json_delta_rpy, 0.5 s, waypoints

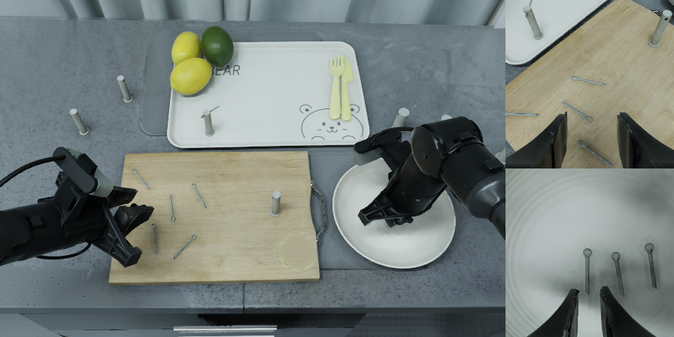R 321 -201 39, 5 1 -100, 47 -88 1, 14. L 278 182 139, 54 -52 -67, -69 -72 0, 31. Camera 5 11 705, 51 2 -86, 3 -100 -1

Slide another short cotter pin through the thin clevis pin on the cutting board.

{"right": {"position": {"x": 4.3, "y": 3.1, "z": -15.8}, "rotation": {"roll": -0.7, "pitch": 2.3, "yaw": -0.8}, "grip": 0.13}, "left": {"position": {"x": -0.9, "y": -0.6, "z": 0.2}, "rotation": {"roll": 0.1, "pitch": 0.0, "yaw": -0.5}, "grip": 0.32}}
